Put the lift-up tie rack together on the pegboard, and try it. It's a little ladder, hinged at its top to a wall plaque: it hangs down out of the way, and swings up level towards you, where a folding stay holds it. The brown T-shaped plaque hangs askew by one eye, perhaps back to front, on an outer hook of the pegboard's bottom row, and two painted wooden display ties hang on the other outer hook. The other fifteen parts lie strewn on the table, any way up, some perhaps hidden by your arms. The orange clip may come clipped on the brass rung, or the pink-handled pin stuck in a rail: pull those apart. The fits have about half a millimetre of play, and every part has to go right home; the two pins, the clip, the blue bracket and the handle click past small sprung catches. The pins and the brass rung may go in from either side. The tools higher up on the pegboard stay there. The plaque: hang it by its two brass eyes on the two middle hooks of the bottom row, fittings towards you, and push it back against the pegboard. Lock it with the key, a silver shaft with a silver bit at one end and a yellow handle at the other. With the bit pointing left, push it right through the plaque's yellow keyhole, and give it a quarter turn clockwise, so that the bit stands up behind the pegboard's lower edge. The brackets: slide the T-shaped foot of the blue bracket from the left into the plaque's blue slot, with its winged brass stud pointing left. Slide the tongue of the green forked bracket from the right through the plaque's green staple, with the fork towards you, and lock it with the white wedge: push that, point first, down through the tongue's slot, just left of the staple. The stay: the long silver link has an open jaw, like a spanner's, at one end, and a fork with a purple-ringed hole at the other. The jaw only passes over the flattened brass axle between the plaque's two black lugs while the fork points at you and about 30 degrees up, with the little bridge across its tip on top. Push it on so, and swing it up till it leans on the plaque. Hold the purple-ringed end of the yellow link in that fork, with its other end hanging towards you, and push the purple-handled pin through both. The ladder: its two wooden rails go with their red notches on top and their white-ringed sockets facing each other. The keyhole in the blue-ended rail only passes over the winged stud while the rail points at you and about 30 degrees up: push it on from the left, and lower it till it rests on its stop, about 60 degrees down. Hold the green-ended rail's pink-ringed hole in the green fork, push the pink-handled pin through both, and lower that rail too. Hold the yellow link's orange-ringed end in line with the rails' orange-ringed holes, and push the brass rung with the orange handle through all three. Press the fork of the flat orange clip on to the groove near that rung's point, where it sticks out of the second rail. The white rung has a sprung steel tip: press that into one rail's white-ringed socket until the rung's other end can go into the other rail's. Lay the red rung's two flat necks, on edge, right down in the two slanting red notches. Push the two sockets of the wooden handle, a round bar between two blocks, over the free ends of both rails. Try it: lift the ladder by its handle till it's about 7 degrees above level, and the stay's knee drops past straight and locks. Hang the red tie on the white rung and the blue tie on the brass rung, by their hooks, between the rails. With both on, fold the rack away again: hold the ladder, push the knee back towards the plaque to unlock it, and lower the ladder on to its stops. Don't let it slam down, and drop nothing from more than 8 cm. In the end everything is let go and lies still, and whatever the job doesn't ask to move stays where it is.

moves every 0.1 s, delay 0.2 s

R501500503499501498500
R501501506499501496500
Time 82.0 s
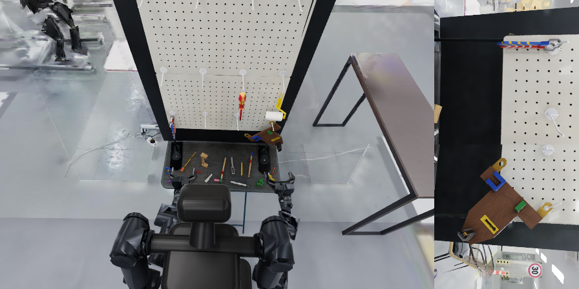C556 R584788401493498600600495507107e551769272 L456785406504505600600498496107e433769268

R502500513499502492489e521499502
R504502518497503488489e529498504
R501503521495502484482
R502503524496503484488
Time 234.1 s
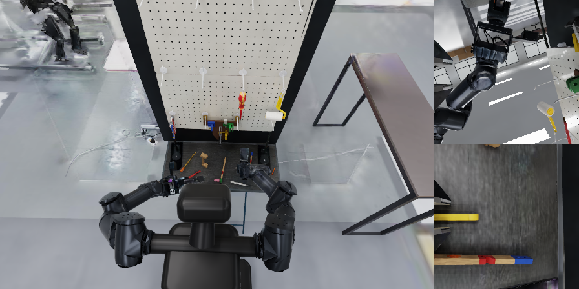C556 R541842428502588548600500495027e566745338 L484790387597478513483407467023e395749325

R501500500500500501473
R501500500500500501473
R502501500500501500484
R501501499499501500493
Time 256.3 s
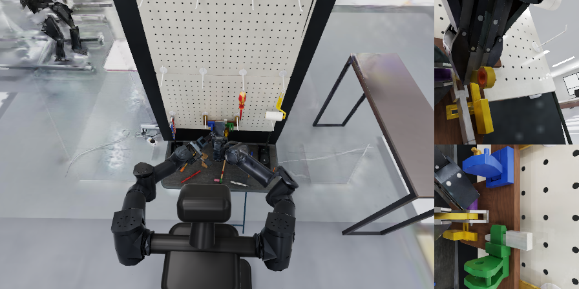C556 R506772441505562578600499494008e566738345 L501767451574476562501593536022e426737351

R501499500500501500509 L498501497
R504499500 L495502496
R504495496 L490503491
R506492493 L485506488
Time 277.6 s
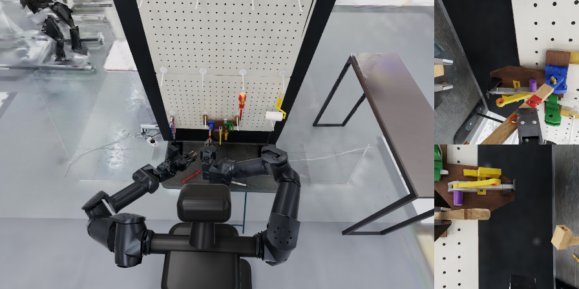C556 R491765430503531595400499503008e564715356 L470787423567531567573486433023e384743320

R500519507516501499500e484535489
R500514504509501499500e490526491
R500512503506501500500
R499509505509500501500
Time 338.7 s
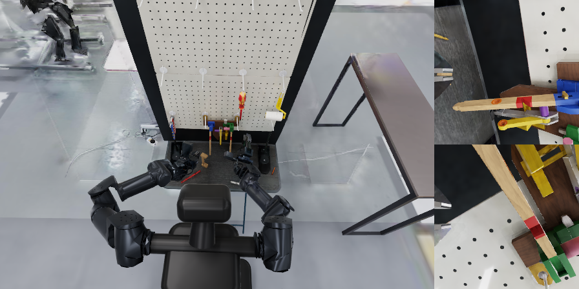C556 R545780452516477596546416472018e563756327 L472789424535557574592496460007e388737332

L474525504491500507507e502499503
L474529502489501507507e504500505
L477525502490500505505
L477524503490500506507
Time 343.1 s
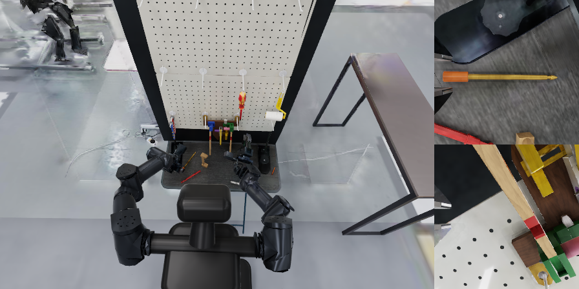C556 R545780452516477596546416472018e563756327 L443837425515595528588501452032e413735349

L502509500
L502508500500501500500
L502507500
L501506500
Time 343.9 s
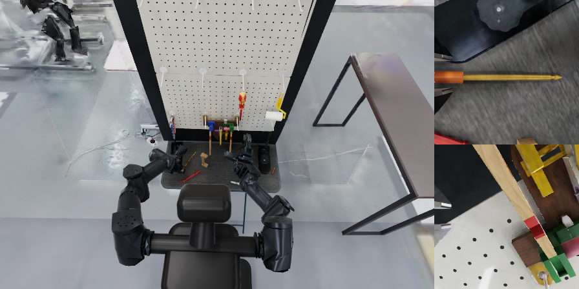C556 R545780452516477596546416472018e563756327 L444842426515595528587501451032e418737350

L501500501500500500479
L500501500500500500487
L500501500500500500487
L501500500500500500487
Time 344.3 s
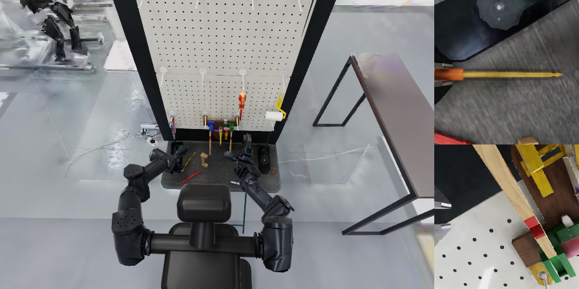C556 R545780452516477596546416472018e563756327 L444842425515595527587500451014e419737350

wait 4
L501496499
L501492498
R498500496500500502500 L499482498
R496499493499500504500 L499474498
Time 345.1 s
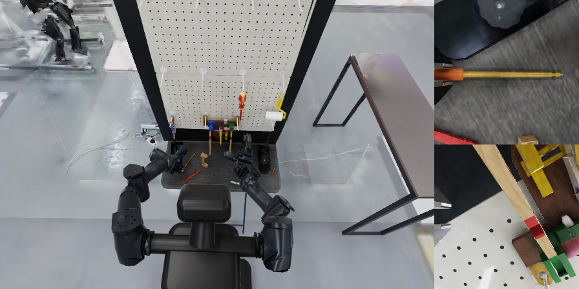C556 R545780452516477596546416472018e563756326 L444841425515595527587500451014e416736349

R493498485496500508500 L500470502505503501490
R490497479494501512500 L501471503508505503490
R486496472494500515500 L501476502510507505490
R484496470494500516500 L502479504513508506490
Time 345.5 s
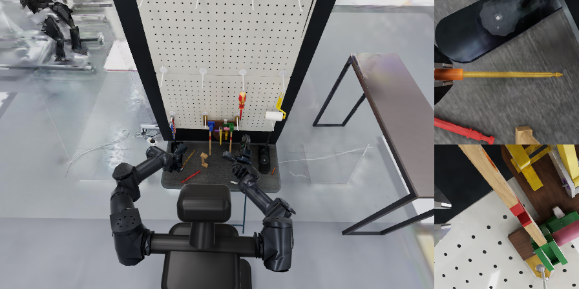C556 R542779447519483597555420475018e565758321 L443831424513594532585506448014e406733347

R485496469493500516500 L501481504515509506490
R484495469493500517500e505508477 L501484501514510507490
R485494469493500517500e503507478 L500484501514510507490
R485493470494500516500 L502484502514509507490
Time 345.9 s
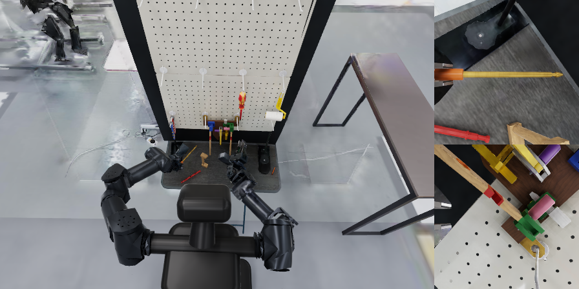C556 R535777435522498598573434482018e566763311 L443822427509587549577525442014e398732344

R484494470493500516500 L500484502514509507490
R483495470493501517500 L502484502514510507490
R482494476494500517500 L500484502514509507490
R481496482494500517500 L501483502514509507490e489501490
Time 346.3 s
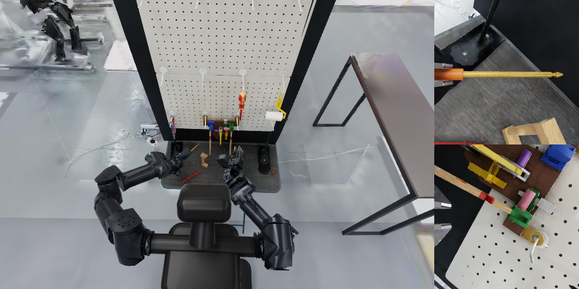C556 R529775425521510597585448487018e565765304 L443815428508577564567544440014e392731341

R479497498494499517500 L500482503514509507490e490501490
R475497511495498517500e485500514 L501484502514509507490
R475496522497499516506e487496523 L500485502513509507490
R477495528498499514506 L500487500512508506490
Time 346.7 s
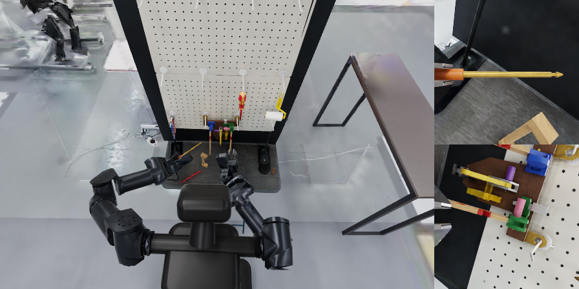C556 R518775421514526596596473493018e558767302 L443807431510560579551565444014e388730337

R483497521499499510500 L500489502509505504490
R484497520499499510500 L500489502510506505490
R480499522497498512500e496492524 L500483504514508507490
R483497519498498510500e503491524 L499483503514509508490
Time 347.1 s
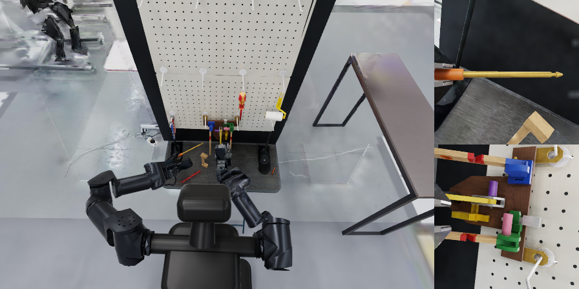C556 R510774430508530595599490495023e553766309 L444801432514547587540578452014e385729335

R492495514500499505500 L500483503514509507490
R497499506 L500482503514509507490
R499500502e511495509 L498483503514509508490
Re516494510 L497483504514509508490
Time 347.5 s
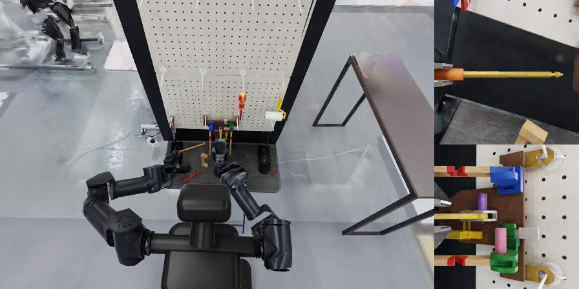C556 R505773435503533594600501497023e553764316 L444794433522530593525590465014e383728334

R503499502 L497483504514508508490
L498483505514508508490
L498483505514509507490
Re512494508 L496490503508505504490
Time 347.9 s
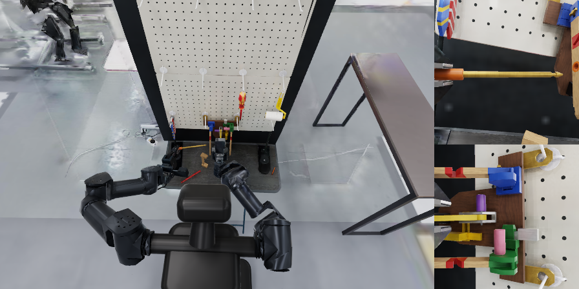C556 R505773436502533595600501497023e556762318 L445786434532512594511598483014e382727333

Re514493510 L497493504506503504490
R502499502 L501490506508505504490
L501492506507504503490
L501496506504502502490
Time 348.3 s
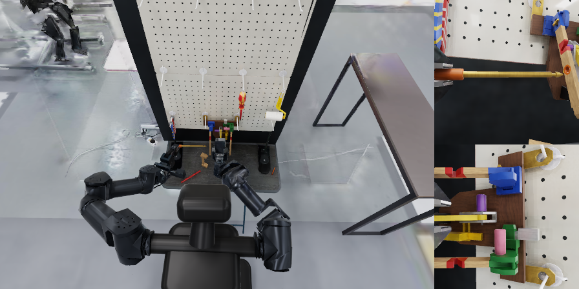C556 R505773436503533594600501497023e559761320 L444782436538503592504600495014e382726334

Re508495506 L503497506
Re510494507 L503497507502501501490
R502500501 L503497507
L503498506
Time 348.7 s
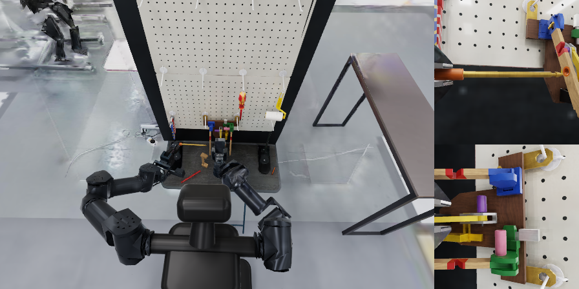C556 R505773436503533594600501497023e560760321 L445781438540500592502600499014e383726335

L503498506
L502499504
Re505497504 L501498503e500504498
Re504497504 L501498501
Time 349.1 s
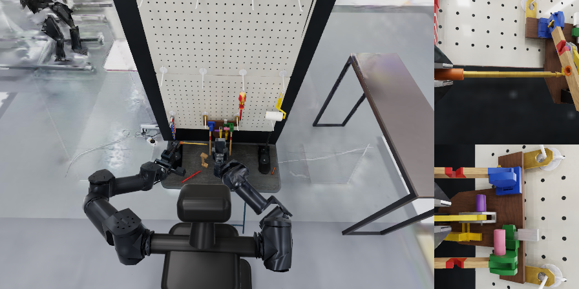C556 R505773436503533594600501497023e561759322 L446781440540500592502600500014e384726336

L499500500
hold
hold
hold
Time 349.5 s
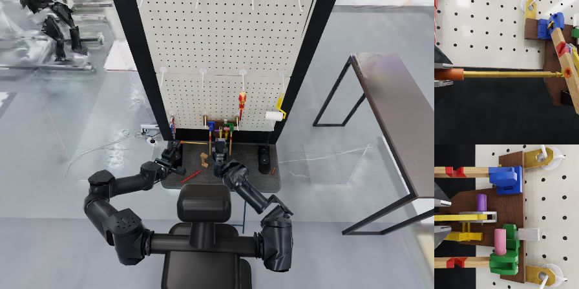C556 R505773436503533594600501497023e562758323 L446780440540499591502600500014e384727336

R500500504
R501501507
R500502511499499500500
R500503513
R500501512499500500500
R500501508e503492511
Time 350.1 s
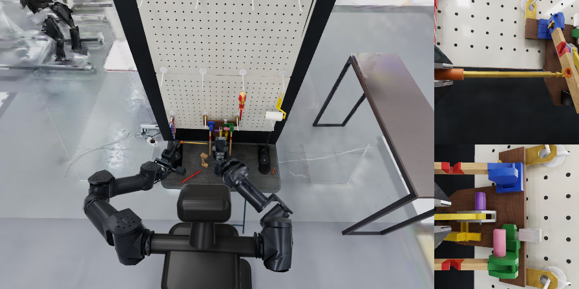C556 R506775440502534594600500498023e562757325 L446780440540499591502600500014e384727335

R499500507499499500500e505492511
R502501508
R500501508
R499502505
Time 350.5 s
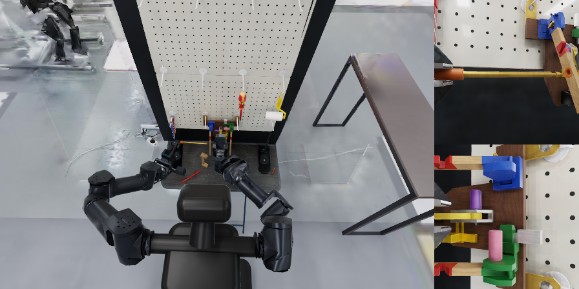C556 R506775443502535594600500498023e562755328 L446780440540499591502600500014e384727335

R498501504
R498501503
R498500502e503495505
R498499501e504496505
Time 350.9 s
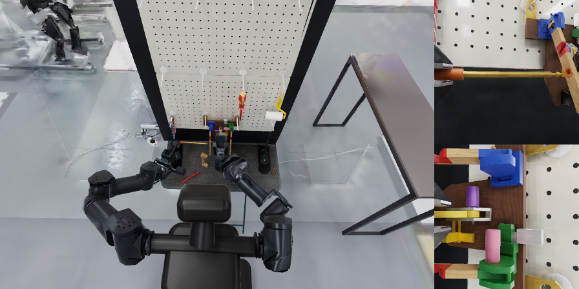C556 R506776445502535594600500498023e562754330 L446780440540499591502600500014e384727335

R501499501500500499477
R501500500500500500477
R500501500500500500487
R500501500500500500493
